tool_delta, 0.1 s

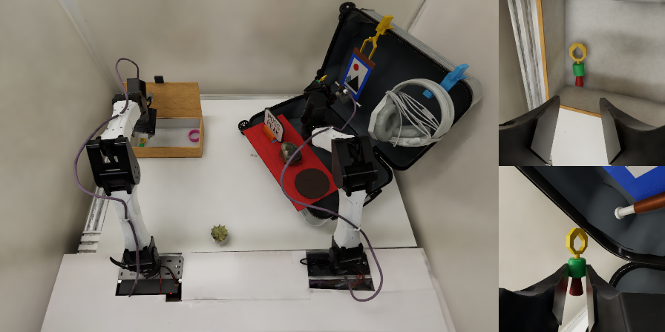R 268 722 800, 41 -8 91, 60 78 -20, 19. L -403 843 650, -28 89 36, 96 27 10, 47. Camera 950, 1 86 52, 100 -2 0

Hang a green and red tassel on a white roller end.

R500500500500500500481 L493490498503495500501
